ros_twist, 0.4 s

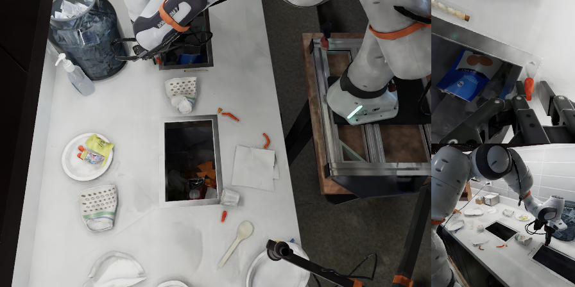R 627 -153 13, 0 0 -100, 91 42 0, 24. Camera 431 499 904, 0 -36 -93, -100 0 0

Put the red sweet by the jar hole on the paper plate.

twist: {linear: {x: 0.003, y: 0.000, z: -0.004}, angular: {x: 0.00, y: 0.00, z: 0.00}}
gripper: {position: 0.021}
